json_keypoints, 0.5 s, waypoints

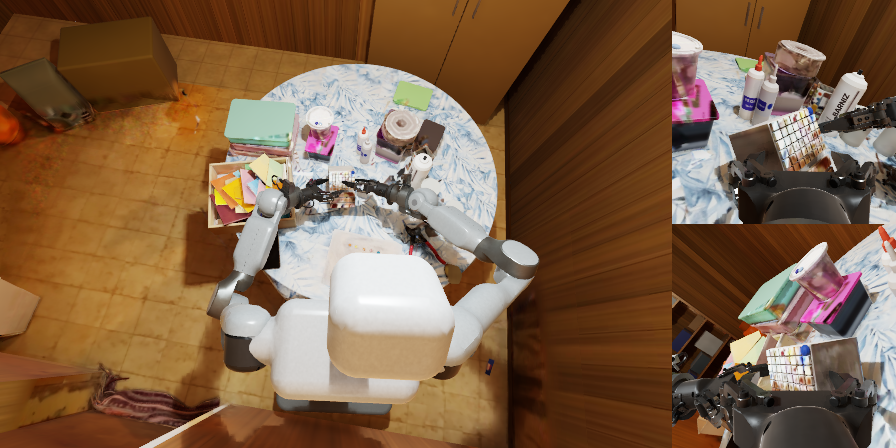R 598 -12 162, 41 83 -37, 49 -55 -68, 89. L 581 42 150, 52 -73 -43, -66 -67 34, 89. Camera -13 34 1338, 34 0 -94, 4 -100 2
{"right": {"points": [548.4, -111.3, 206.7, 571.4, 18.3, 199.5, 624.5, -41.4, 124.7]}, "left": {"points": [518.2, 129.7, 202.2, 545.2, 5.0, 168.7, 617.1, 78.6, 131.5]}}

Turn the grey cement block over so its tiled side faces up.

{"right": {"points": [597.6, -94.5, 208.7, 633.9, 31.8, 198.1, 650.9, -28.0, 108.1]}, "left": {"points": [573.8, 129.8, 205.0, 593.8, 2.4, 177.2, 645.0, 72.1, 110.2]}}
